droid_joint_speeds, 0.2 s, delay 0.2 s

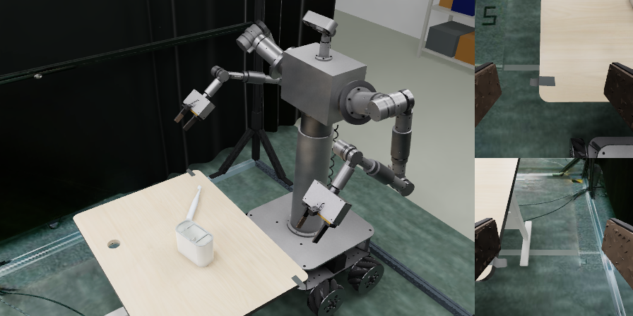R joints 61 -105 -67 -134 31 55 -10, 373 -452 185, 79 -2 -62, -1 -100 2, 78. L joints 93 113 -87 -136 7 93 -11, 380 442 196, 60 0 -80, -1 -100 0, 78. Camera 1247 1298 1316, -46 -68 -56, -83 56 0

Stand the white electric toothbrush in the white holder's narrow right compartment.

[0.10, -0.01, -0.03, 0.05, -0.06, 0.07, 0.30, 0.00, -0.04, -0.02, 0.01, -0.01, 0.01, 0.05, -0.01, 0.00]
